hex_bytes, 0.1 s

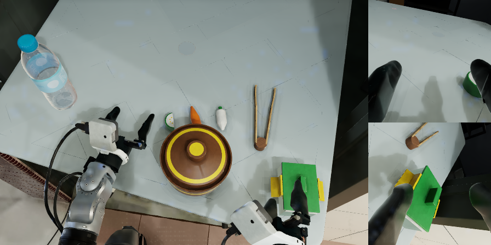R 175 571 131, 24 38 89, 50 -84 22, 54. L -111 622 318, 34 12 93, 93 -17 -32, 71. Camera 681, 0 90 44, 100 0 0

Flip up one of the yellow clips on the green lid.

7FD80580180B80082A41C800800800800800800000
